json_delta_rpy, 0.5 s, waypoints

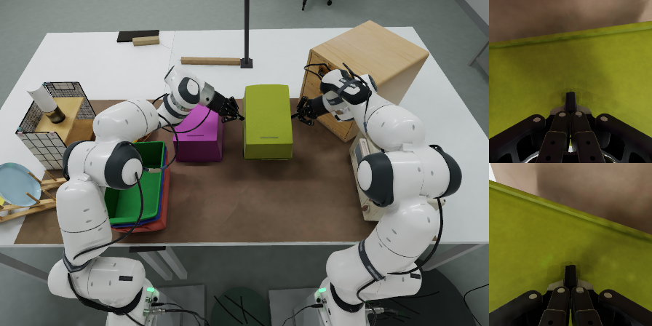R 657 -247 180, 24 67 -70, -86 -18 -47, 1. L 653 -22 178, -5 -76 -65, 95 -24 20, 0. Camera -192 -17 1078, 56 -1 -83, -2 -100 0

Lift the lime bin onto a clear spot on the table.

{"right": {"position": {"x": -125.6, "y": 86.8, "z": 54.9}, "rotation": {"roll": 1.6, "pitch": -27.7, "yaw": 17.2}, "grip": 0.00}, "left": {"position": {"x": -134.5, "y": 15.2, "z": 62.1}, "rotation": {"roll": 0.8, "pitch": -30.4, "yaw": -9.6}, "grip": 0.01}}
